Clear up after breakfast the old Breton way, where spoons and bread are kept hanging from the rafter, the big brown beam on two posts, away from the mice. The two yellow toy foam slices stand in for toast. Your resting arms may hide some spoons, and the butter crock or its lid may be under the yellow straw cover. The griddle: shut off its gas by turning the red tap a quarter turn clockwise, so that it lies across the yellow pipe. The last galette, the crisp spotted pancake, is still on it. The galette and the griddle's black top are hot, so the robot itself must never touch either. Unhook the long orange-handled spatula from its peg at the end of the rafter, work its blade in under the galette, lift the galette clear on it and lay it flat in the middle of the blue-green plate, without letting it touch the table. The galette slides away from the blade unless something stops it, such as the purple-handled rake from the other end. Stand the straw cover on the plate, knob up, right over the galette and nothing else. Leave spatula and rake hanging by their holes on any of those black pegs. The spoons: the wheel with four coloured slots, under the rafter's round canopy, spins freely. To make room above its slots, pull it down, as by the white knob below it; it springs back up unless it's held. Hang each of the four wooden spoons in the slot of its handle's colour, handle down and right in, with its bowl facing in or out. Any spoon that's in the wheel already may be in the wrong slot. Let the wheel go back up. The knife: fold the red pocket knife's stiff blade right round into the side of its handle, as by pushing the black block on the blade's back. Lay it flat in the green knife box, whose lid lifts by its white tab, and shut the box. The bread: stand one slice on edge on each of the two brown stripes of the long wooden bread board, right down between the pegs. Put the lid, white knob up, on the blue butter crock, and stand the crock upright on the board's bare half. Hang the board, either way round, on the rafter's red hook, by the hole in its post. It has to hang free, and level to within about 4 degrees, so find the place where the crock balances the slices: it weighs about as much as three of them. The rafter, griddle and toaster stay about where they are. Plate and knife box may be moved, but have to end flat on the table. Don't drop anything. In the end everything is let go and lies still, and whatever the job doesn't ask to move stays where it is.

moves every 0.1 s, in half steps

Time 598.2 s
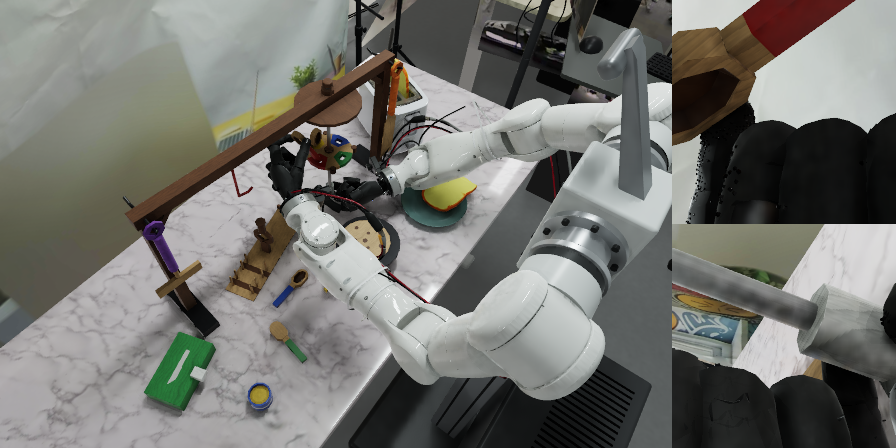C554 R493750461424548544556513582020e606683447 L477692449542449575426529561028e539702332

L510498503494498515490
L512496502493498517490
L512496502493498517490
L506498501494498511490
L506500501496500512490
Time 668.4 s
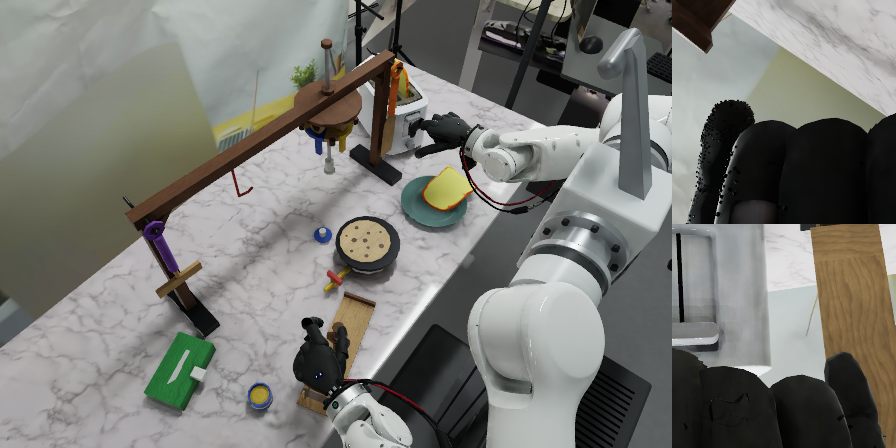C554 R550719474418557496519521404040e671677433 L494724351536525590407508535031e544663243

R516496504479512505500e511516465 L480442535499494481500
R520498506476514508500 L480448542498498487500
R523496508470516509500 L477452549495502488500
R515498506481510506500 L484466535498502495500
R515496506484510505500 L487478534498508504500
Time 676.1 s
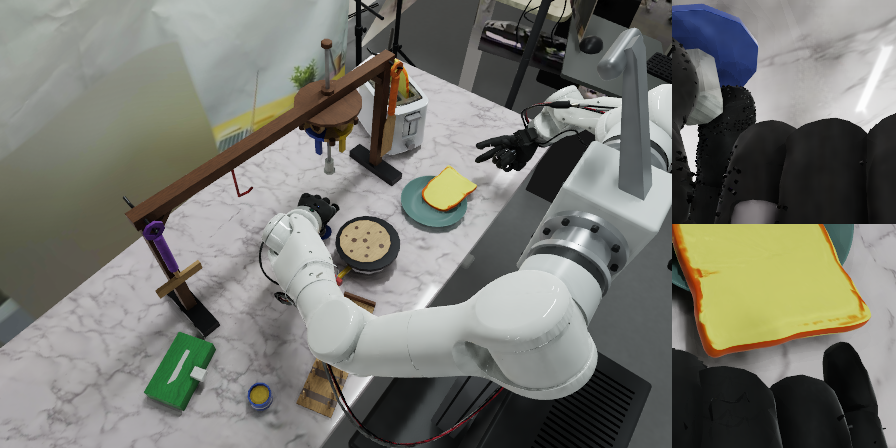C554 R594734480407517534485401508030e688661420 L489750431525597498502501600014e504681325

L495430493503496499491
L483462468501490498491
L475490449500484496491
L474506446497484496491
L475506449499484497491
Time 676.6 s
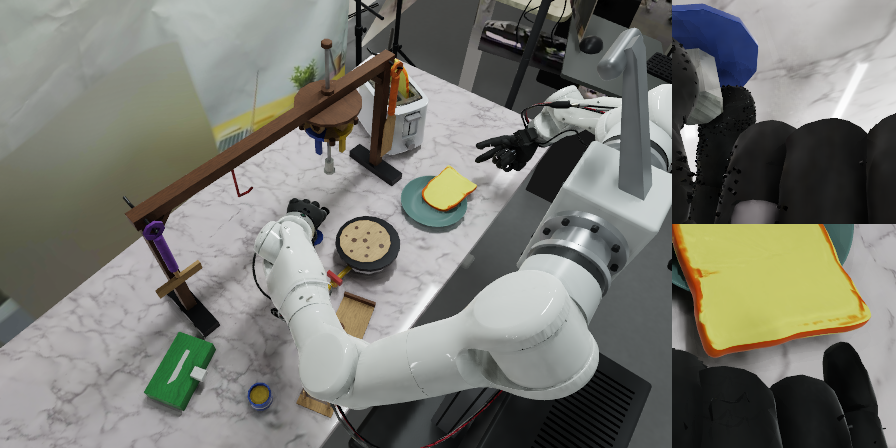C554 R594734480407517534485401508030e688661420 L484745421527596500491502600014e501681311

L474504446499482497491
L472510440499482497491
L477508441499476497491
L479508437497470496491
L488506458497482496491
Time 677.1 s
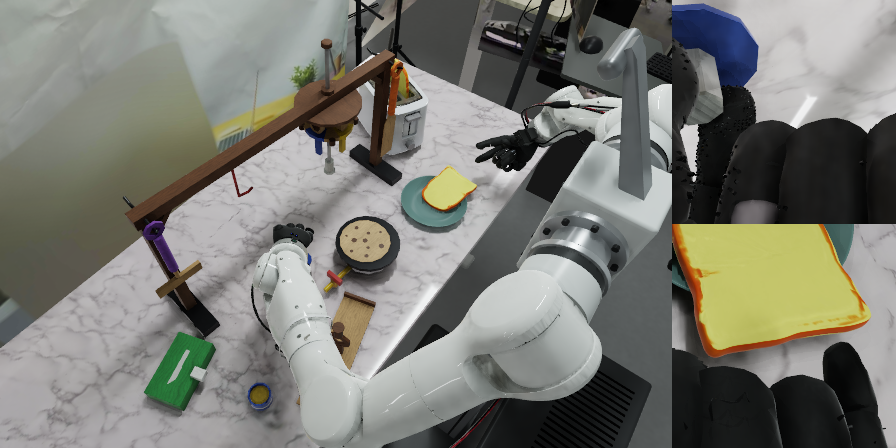C554 R594734480407517534485401508030e688661420 L477747406529596503471505596014e503681296

L493502462500480496491
L488502453498470495491
L487508439496466495491
L492502446497466496491
L496500448496464495491
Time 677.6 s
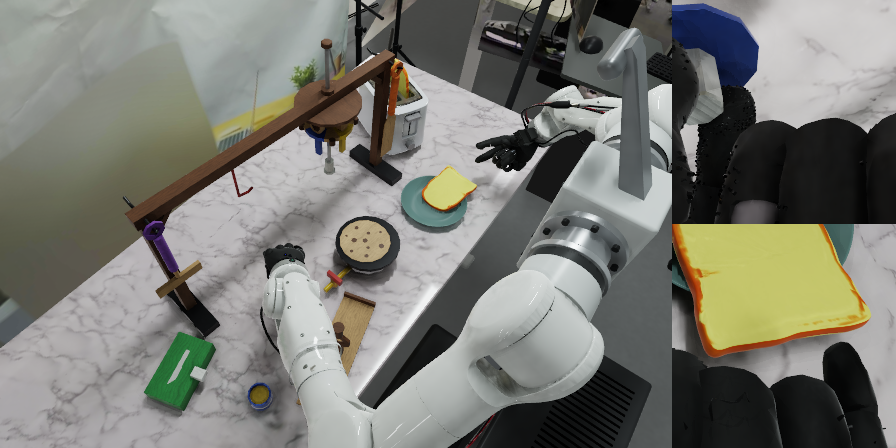C554 R594734480407517534485401508030e688661420 L474749393530595509446509584014e506680284

L497502449497464494491
L498502452498466495491
L497502449496464495491
L496500451496464495491
L498500452498464495491
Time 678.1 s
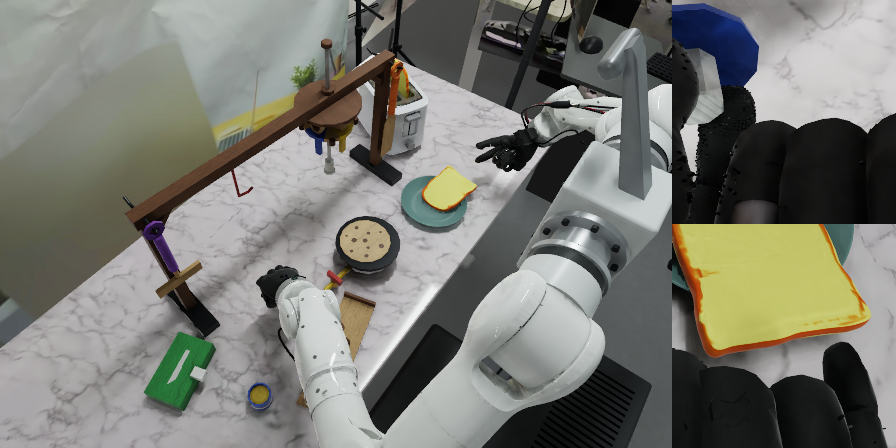C554 R594734480407517534485401508030e688661420 L472749380530594516422514561014e510678274

L496502451498464495491
L497502449497464494491
L497500449496464495491
L498498447496464495491
L501498442497464494491
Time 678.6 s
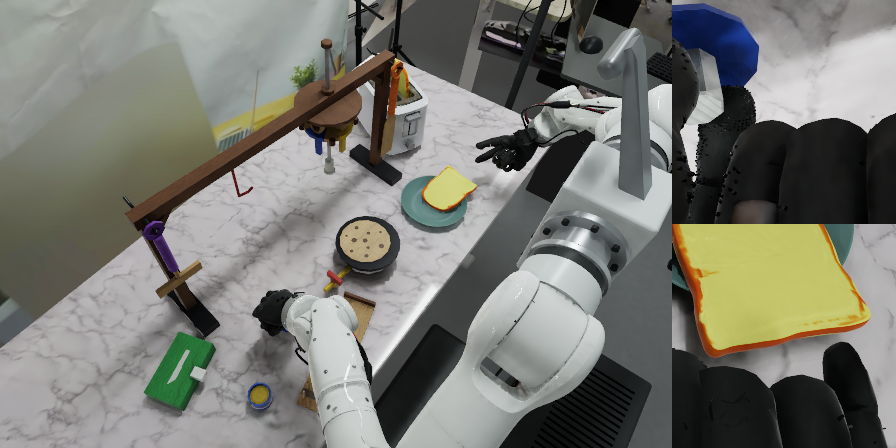C554 R594734480407517534485401508030e688661420 L471750366527594522407520531014e514676268

L500498439496464495491
L504496437497466496491
L508494441497472496491
L505494451497478496491
L506492463499484497491
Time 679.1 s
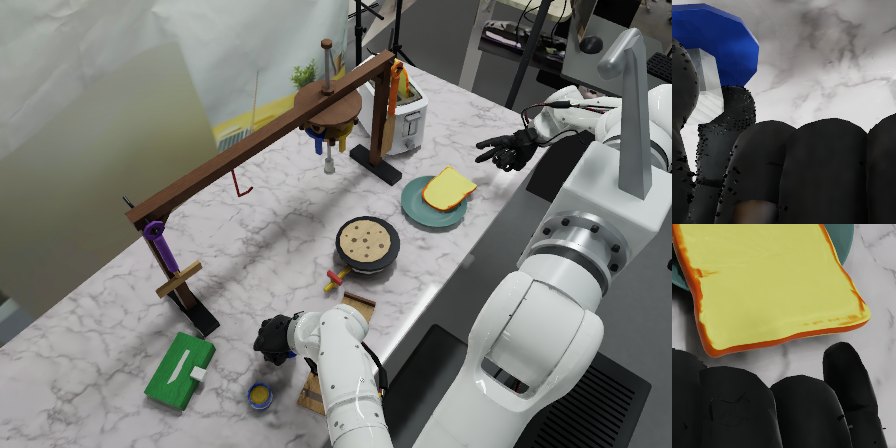C554 R594734480407517534485401508030e688661420 L472749351524593526403524505014e516671262

L503494468498486499491
L503494472498488499491
L504496479501492498491
L502496483500494500491
L501496485500494500491
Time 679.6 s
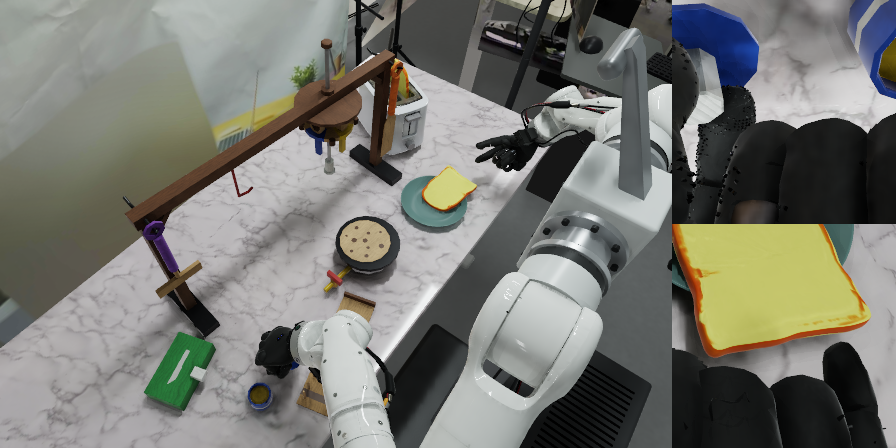C554 R594734480407517534485401508030e688661420 L473748345523594527403525497014e517668258

L500496487500494500491e514504491
L500498487500494500491e516508490
L502498488501492498491
L503498490
L502498496
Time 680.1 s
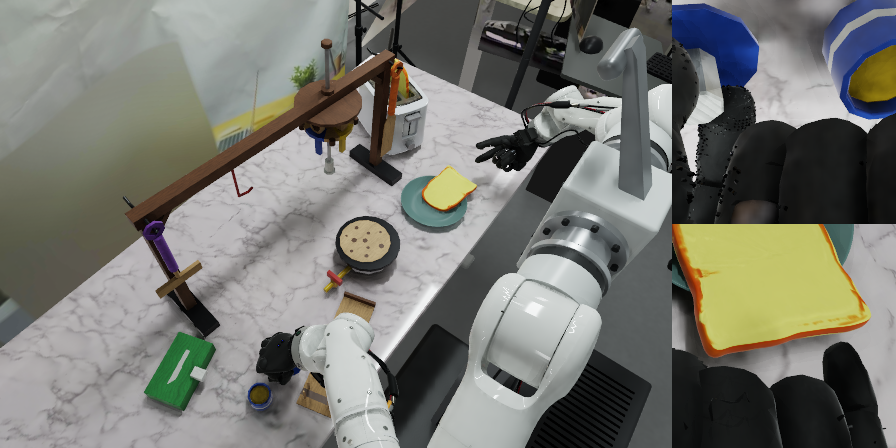C554 R594734480407517534485401508030e688661420 L473748342522594528403525493014e519668257

hold
hold
hold
L476494481500496509491
L456488459498494517491
L454490454498494517491
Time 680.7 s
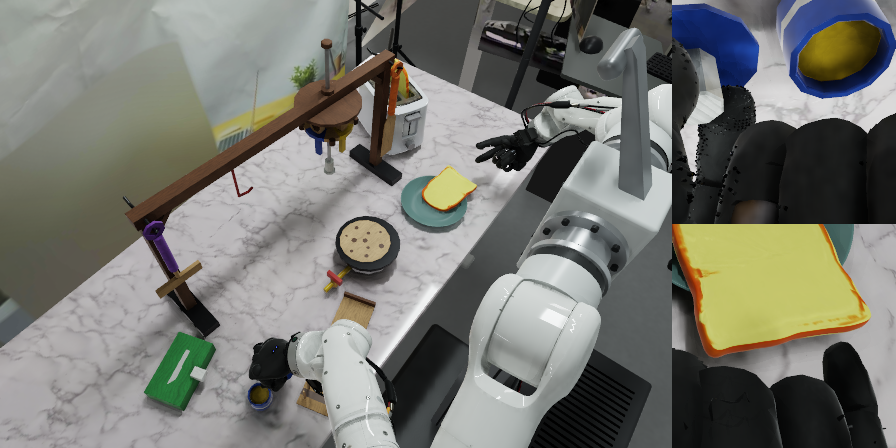C554 R594734480407517534485401508030e688661420 L468746337514595528402518490014e520666255

L460492456499494515491
L462494460499494515491
L467496465498496512491e523504487
L475498471498496508491e523510490
L483498480500496504491
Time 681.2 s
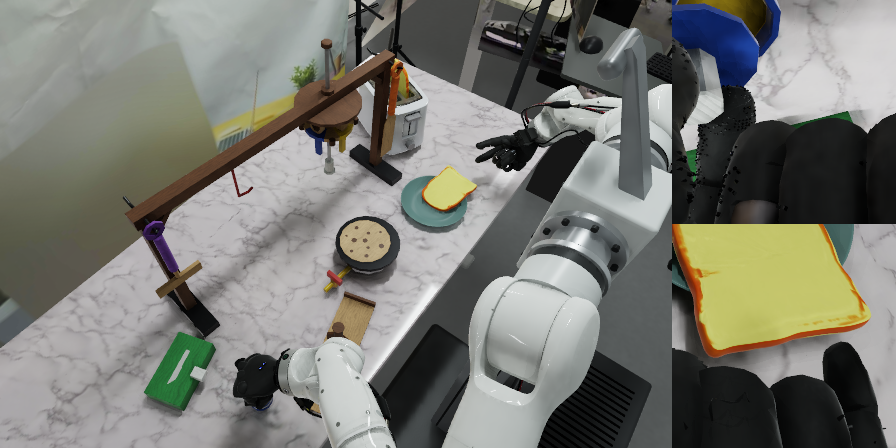C554 R594734480407517534485401508030e688661420 L460744329503596527401507486014e524665252

L489506487500498504491
L491514491
L495518493499500502491
L495514493e524528501
L495510497501498503491e526528502
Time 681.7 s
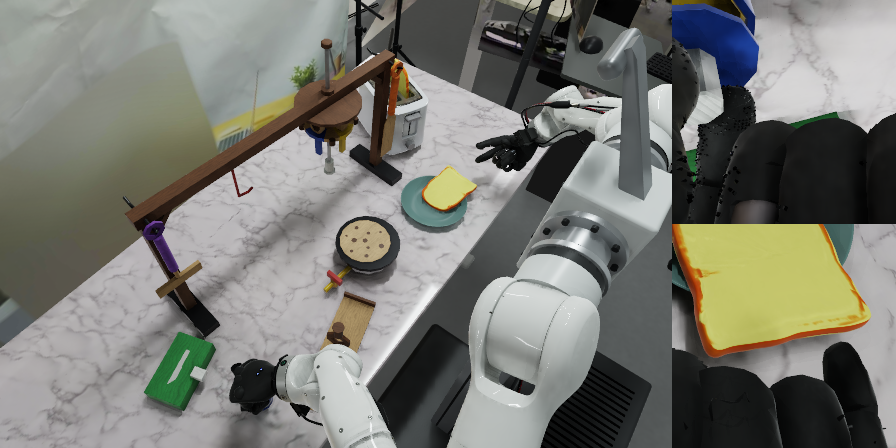C554 R594734480407517534485401508030e688661420 L458747327500596527401504486014e527668252

L497512496
L498514499
L500512500
L500506500
Le512512502
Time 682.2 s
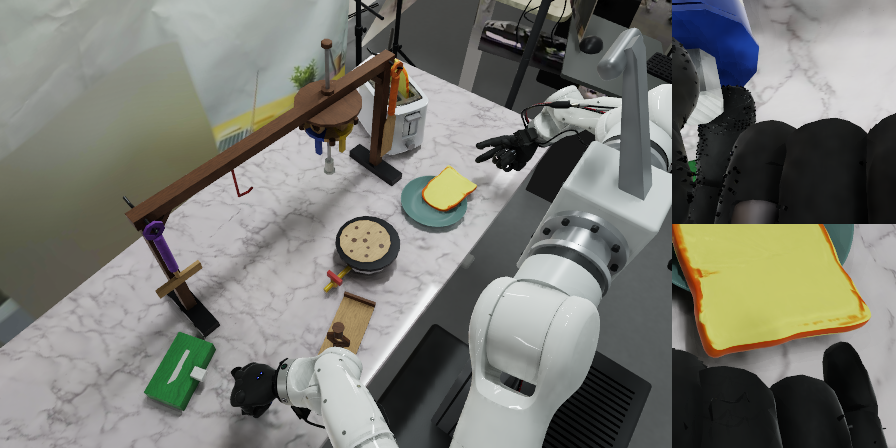C554 R594734480407517534485401508030e688661420 L457749327499596527401504485014e528670253

L499500502500502500525e511512501
L500502500501500498525
L500502500500500500515
hold
hold
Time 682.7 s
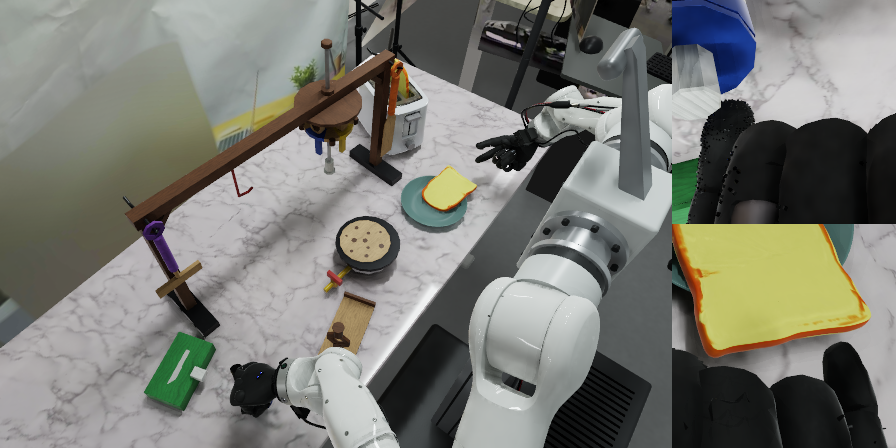C554 R594734480407517534485401508030e688661420 L457749327500596527401504486030e529671252

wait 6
L500466500
L500432500497502501500
L496436503493514505500
L498464504487524507500e491464486
L500486500482530509507e494472490
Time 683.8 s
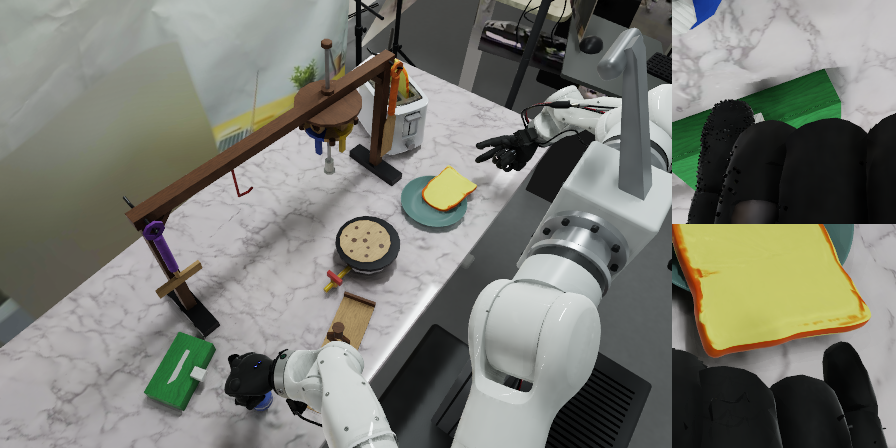C554 R594734480407517534485401508030e688661420 L457738327499598521400499497032e526662250

L500492500482532509507
L500494500482532509507
L498494499481532510500
L497496501481532510505
L498496499482532509500
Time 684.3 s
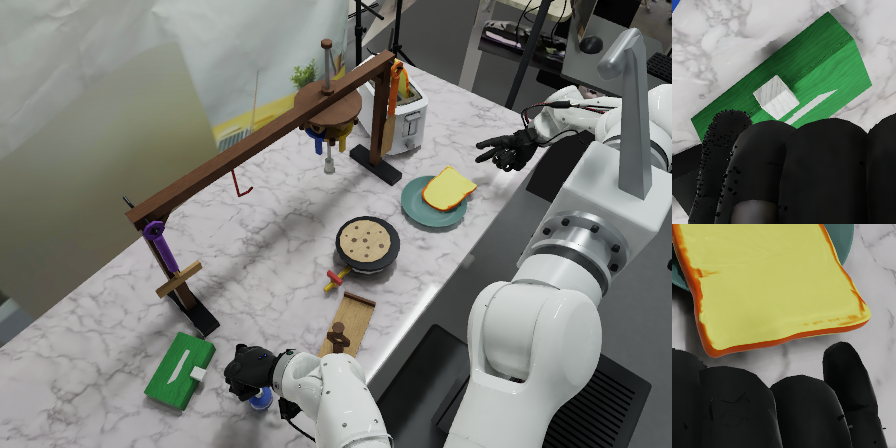C554 R594734480407517534485401508030e688661420 L456737327494600506404492526041e521653249

L499496497482532509505
L499496497479532509500
L502496496479532509506
L504496497481532510500
L505498496482530509505
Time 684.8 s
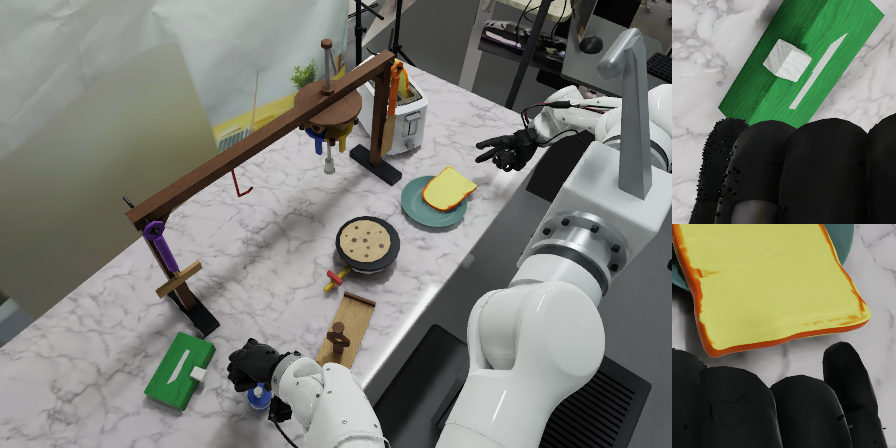C554 R594734480407517534485401508030e688661420 L457735327484598492417491555048e518645249

L505498494482530509500
L507498490482530509506
L513498489482530509505
L516498486484528510506
L519500485486524509500
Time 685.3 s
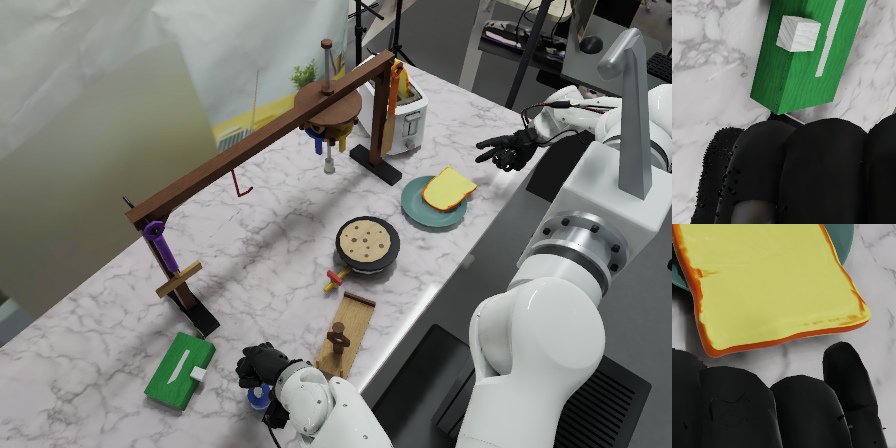C554 R594734480407517534485401508030e688661420 L459735325471594482436495576056e526646245

L518502487488518505500
L514500491492514503505e533516488
L513500493494514503505e536520487
L512498495494512503500
L513500493492512503500
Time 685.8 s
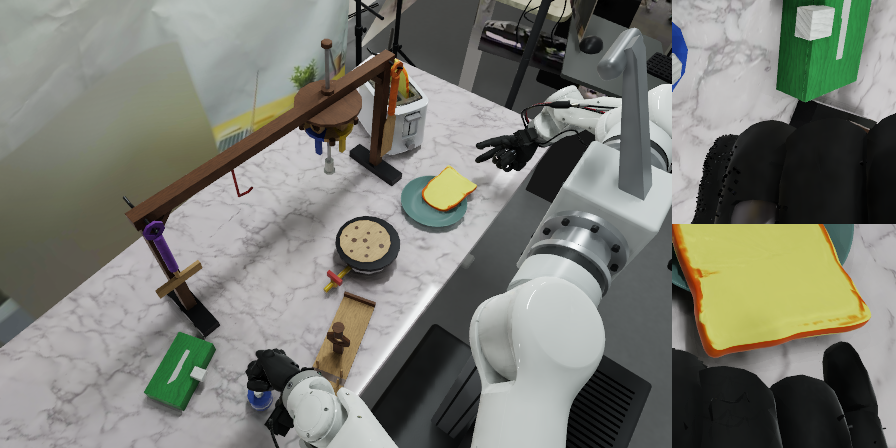C554 R594734480407517534485401508030e688661420 L463735322465591479446499584061e533648242

L512500495494512503500
L507500495496506503500e521512495
Le517514498
hold
L500500504
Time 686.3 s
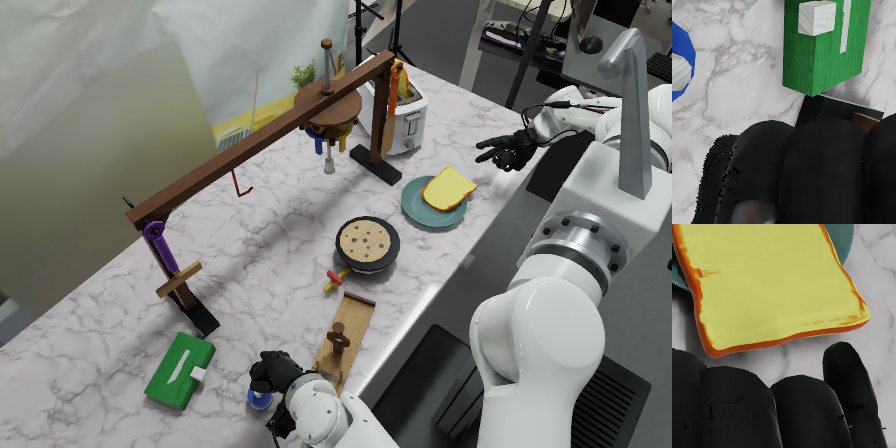C554 R594734480407517534485401508030e688661420 L463735321463590478449500586061e535649242

L501500503
hold
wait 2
L497518510494500511500
L494536520486502522500
L499550524482502527500
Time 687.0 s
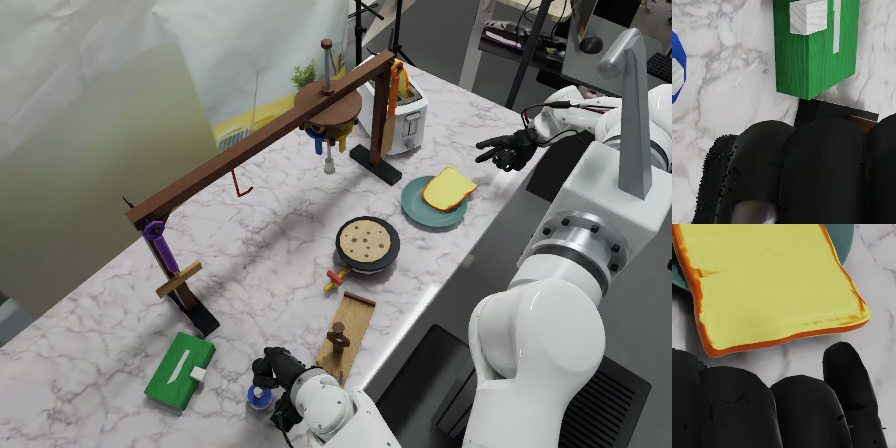C554 R594734480407517534485401508030e688661420 L462739324454585473449499586061e528650245

L497552523482502527500
L493554517482502527500
L492552520488500523500
L495532513494500511500
L488522498
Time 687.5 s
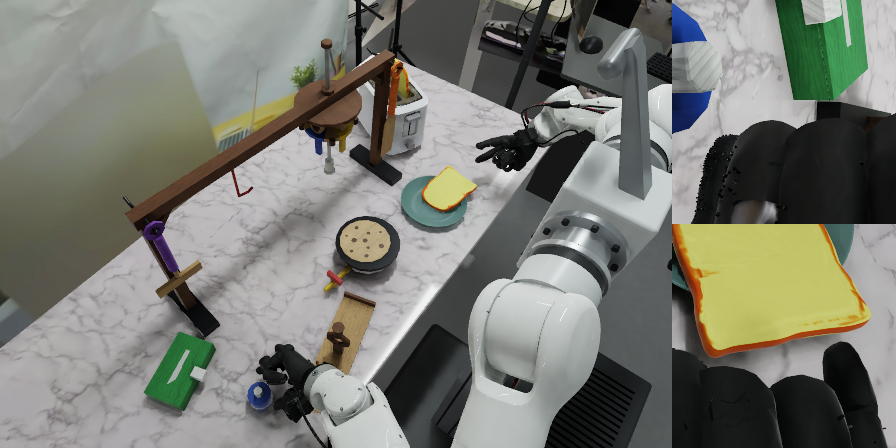C554 R594734480407517534485401508030e688661420 L460749328440572466451500587061e528665250

L481520493498500504500
L484522492
L488518494
L489512494
L489510494
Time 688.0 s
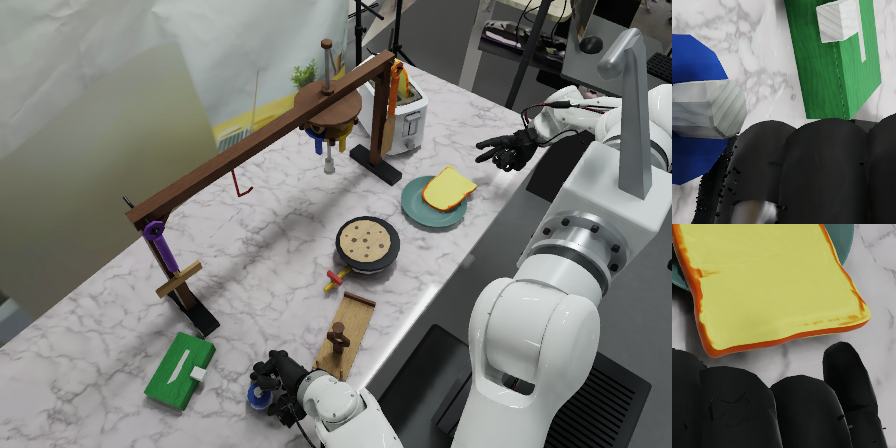C554 R594734480407517534485401508030e688661420 L457753326439571465451500587061e529668251

L491510495
L492512494
L492510494
L495506497500500500460
L497502501500500500460
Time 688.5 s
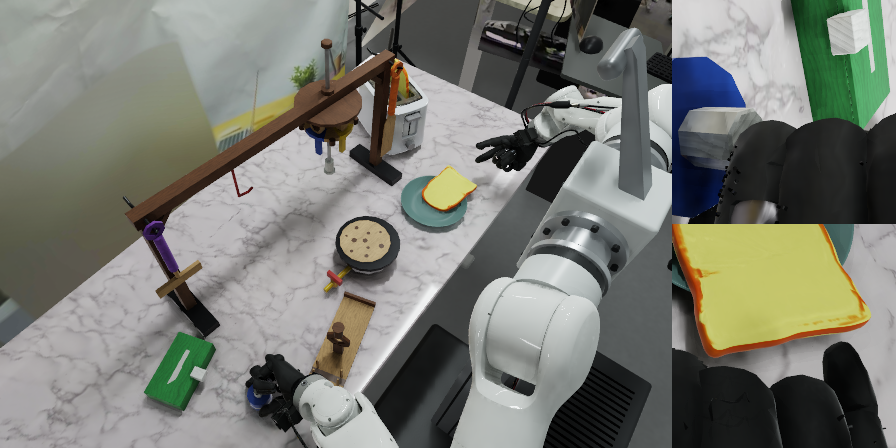C554 R594734480407517534485401508030e688661420 L455755325439571465451500587045e529670252

L500502500500500500460
L500500500500500500460
L500500500500500500460
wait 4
L507472499
L512444499
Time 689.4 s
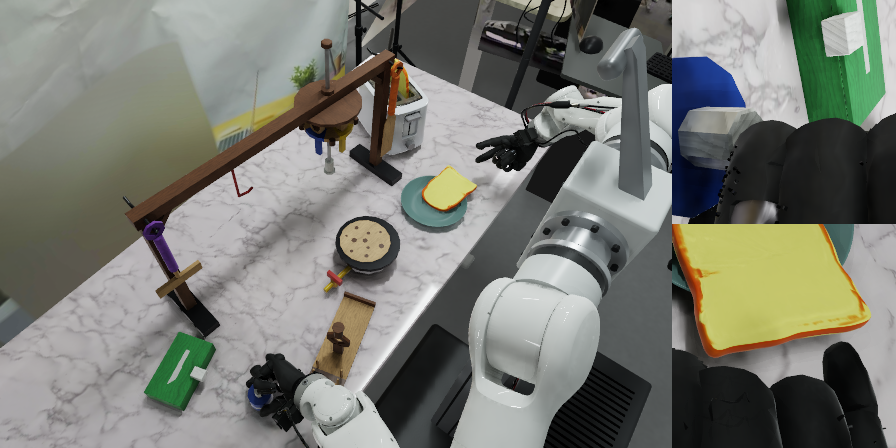C554 R594734480407517534485401508030e688661420 L456752325439571464450501587045e528666251

L546432502501502498490
L580438501502504496490
L589454502503506495490
L576462501502506496490
L571466499500506496490e395396563
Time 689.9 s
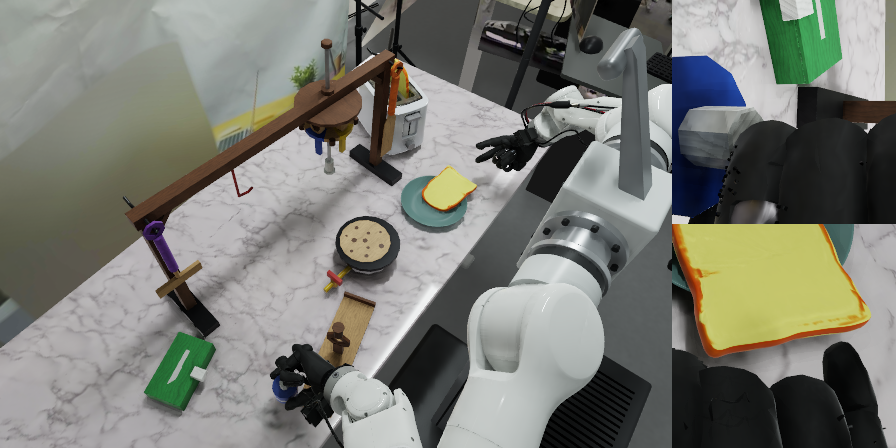C554 R594734480407517534485401508030e688661420 L472738324439572467452499588045e518645250

L549482501500506496490e412424560
L553488503498508495490
L565482500501504494490
L575476508502506492490
L546486503500504496490
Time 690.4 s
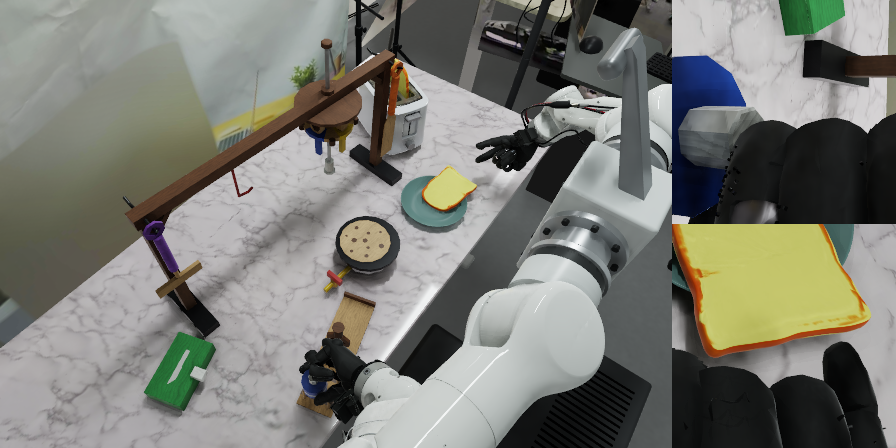C554 R594734480407517534485401508030e688661420 L486733325441575470456501590045e504633261

L544490507501506494490
L558490510502508492490
L573488516505508491490e507506490
L573496516503508490490e518518478
L574502518504510488490
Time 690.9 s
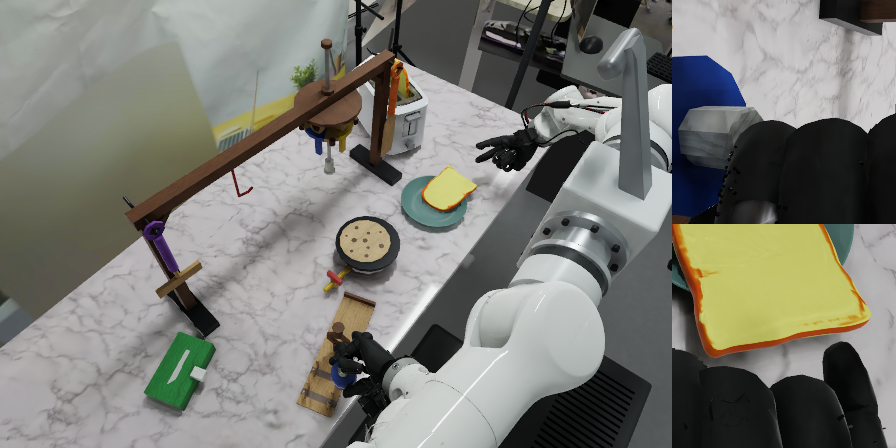C554 R594734480407517534485401508030e688661420 L501730329443579477463501593045e505634259

L573502520504512488490
L546502511502506492490
L544508516502506492490
L555514529503510490490
L551514527504508488490
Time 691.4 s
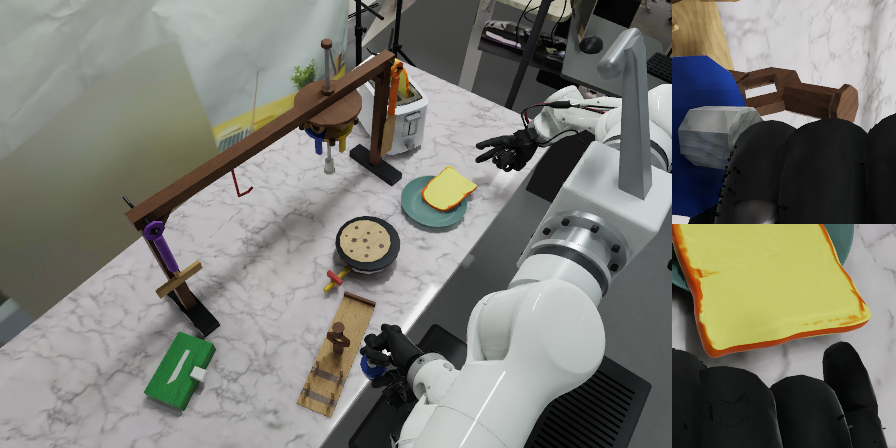C554 R594734480407517534485401508030e688661420 L515733334449584483471502596045e515642252

L531526532505506491490
L517536541504506493490
L501526528
L487522520
L481524519
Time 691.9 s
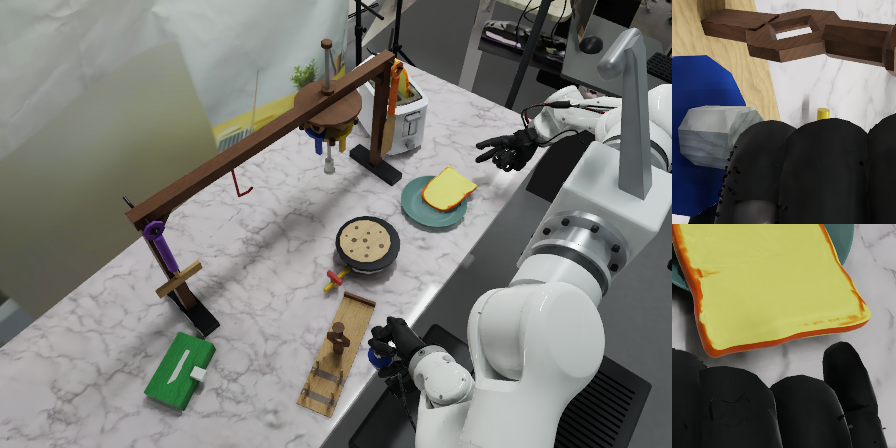C554 R594734480407517534485401508030e688661420 L517739341452587486475501597045e530654245

L480524517e517532502
L484520514
L487516511
L490514511
L491512509
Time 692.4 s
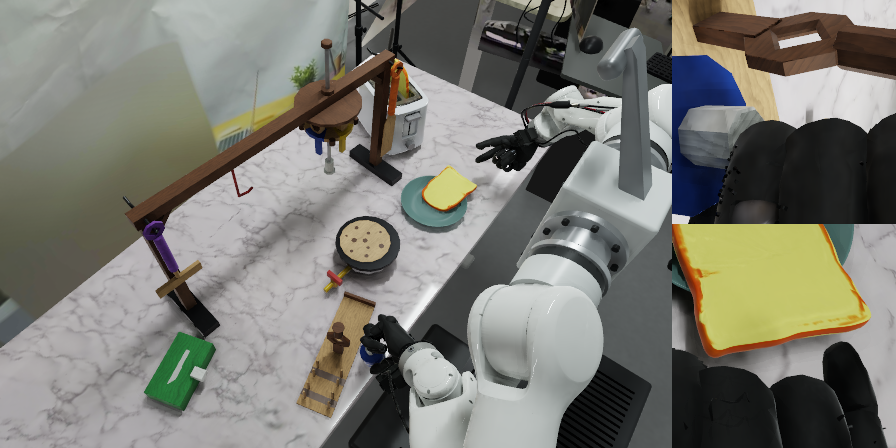C554 R594734480407517534485401508030e688661420 L514744344452586486474501597045e533660245

L492510507
L492510507
L492510507
L495508504
L499504502
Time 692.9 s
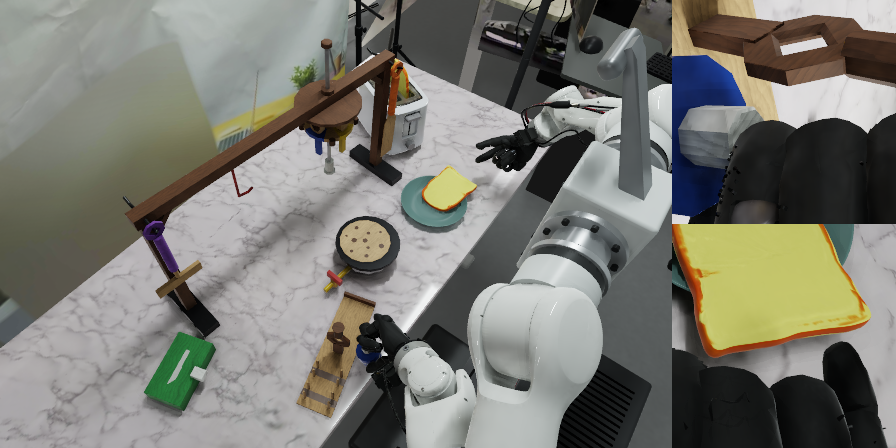C554 R594734480407517534485401508030e688661420 L512746346452586486474501597045e535664246

hold
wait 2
L499486529500502504490
L497472553498502508490
L497464562503500508490
L482490556502498514490
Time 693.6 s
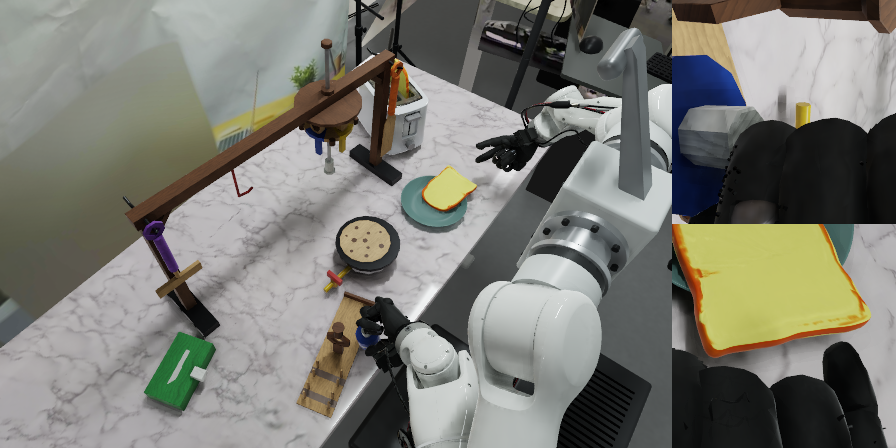C554 R594734480407517534485401508030e688661420 L511742355447583486475500597045e539672249

L466518552499498520490
L462530543497498519490
L475518526497498510490
L483520516498498508490
L481524515498500508490
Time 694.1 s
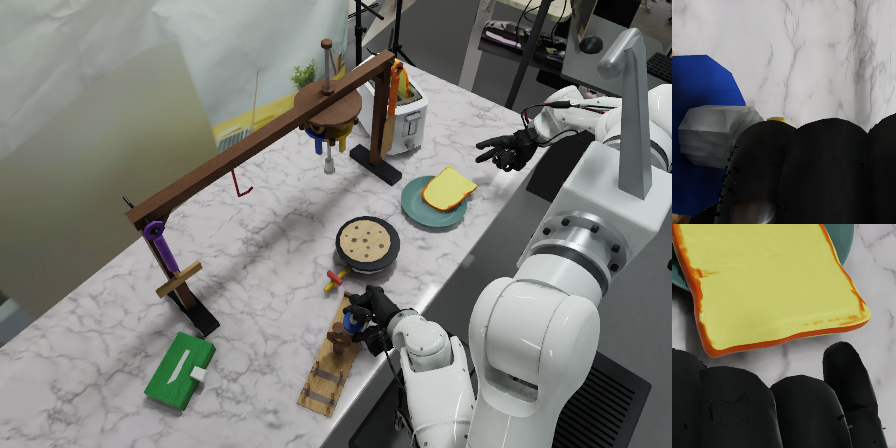C554 R594734480407517534485401508030e688661420 L505747363437576484474499597045e542684257

L484526514498500508490
L485518512498500508490
L490516511
L489514508500500504490
L492510507
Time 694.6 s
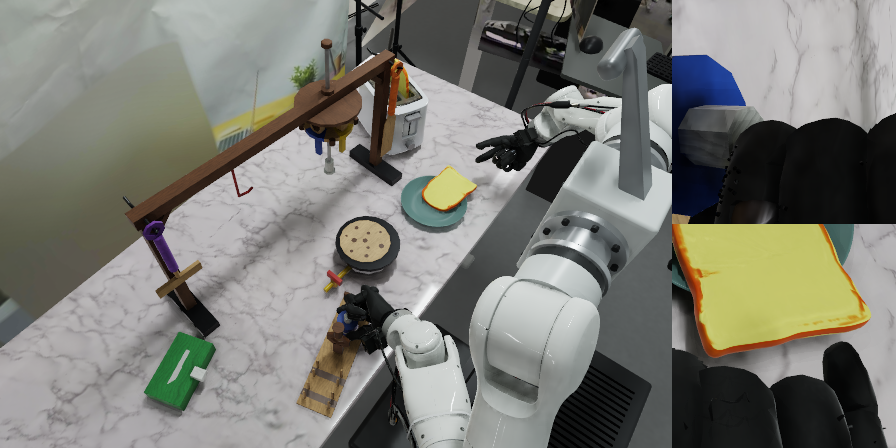C554 R594734480407517534485401508030e688661420 L502752366433572483474499597045e543688261

L496512503
L499512502
L500514500
L499508502
hold
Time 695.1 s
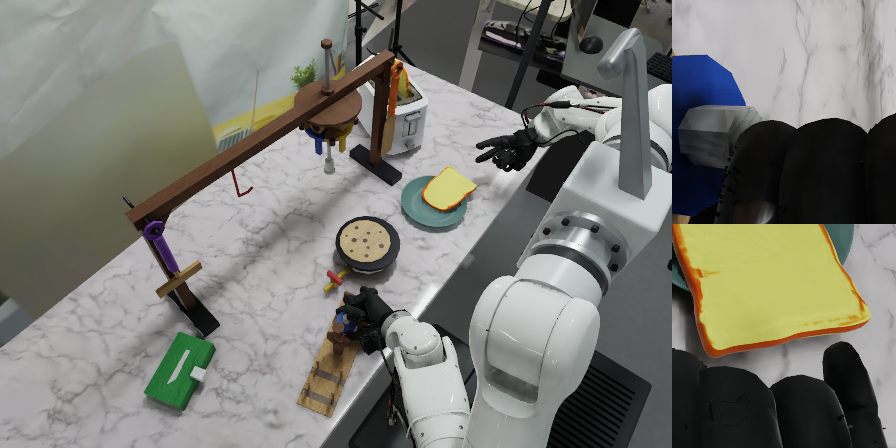C554 R594734480407517534485401508030e688661420 L501754366433572483474498597045e543689262

hold
L501502498500498500518
L501502498500498500518
L501504498500500500516
hold
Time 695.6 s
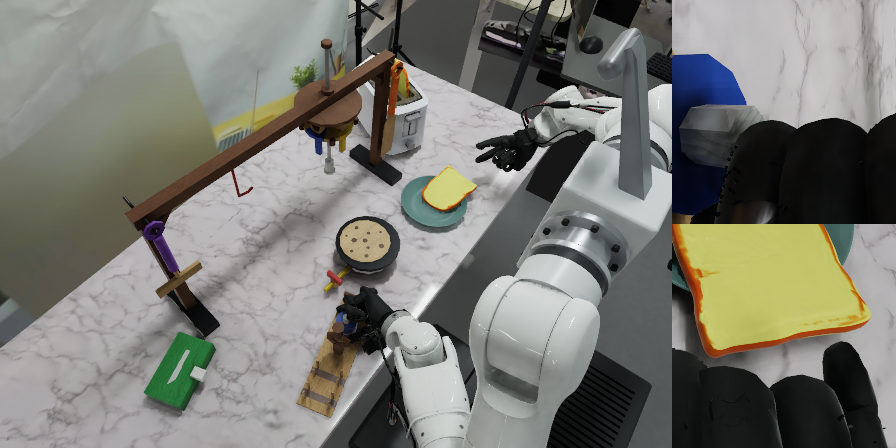C554 R594734480407517534485401508030e688661420 L501754366433572483474498596056e543689262

hold
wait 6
R510514485511498497500 L501470498
R520528470522496493500 L500440500
R520532457520496492500 L497430505
R517528459517496493500 L487432516509498496500
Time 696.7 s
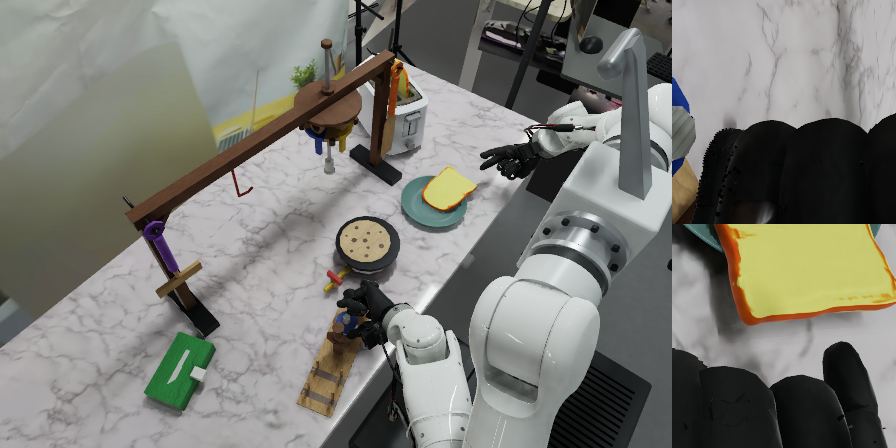C554 R598739475407517534480402494030e690660414 L501745366434573483474499597056e542687260

R520528461519496494500 L476432524516496490500
R523532460520496492500 L467426528520496492500
R518536462517496493500 L458428525522496489500
R509536469516496495500 L452432522524496485500
R508532475512498495500 L451438517523496491500
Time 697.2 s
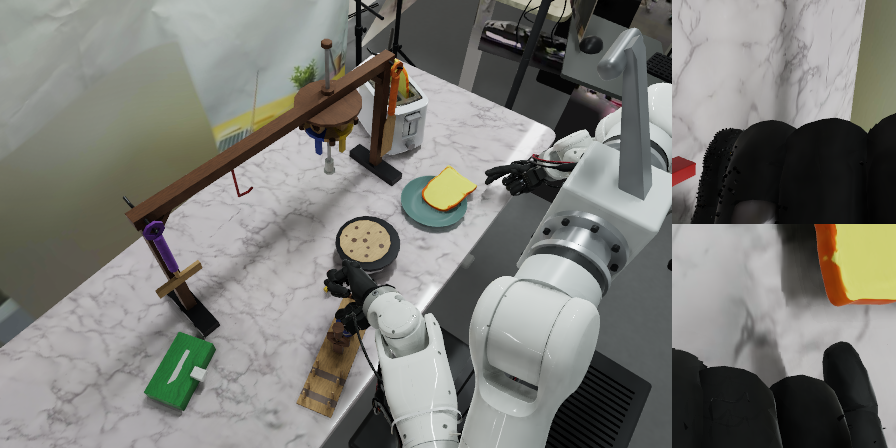C554 R601746467407516533475406476030e692660409 L493731371444583494470487594056e538684258

R498534487 L445448501523496490500
R484538501e485536503 L438458485525494486500
R483530507e487534504 L442466481521494491500
R480520508 L444478473519494490500
R477512510 L439482466520496488500
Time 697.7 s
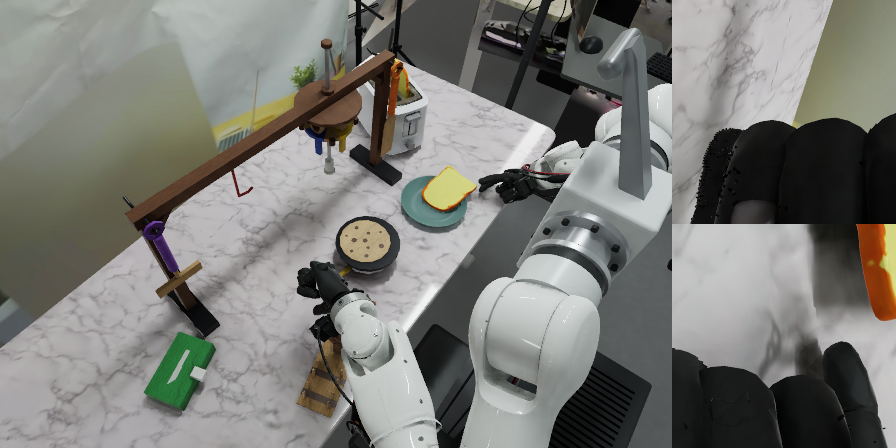C554 R598753467407516534474407475030e689666410 L480723368455589509464472589056e536677254

R474508511 L434484461519494490500
R475506509 L434484461520494488495
R473506508 L435484460521494486495
R475504509 L434482461520494488500
R480504508 L436484462520494488500
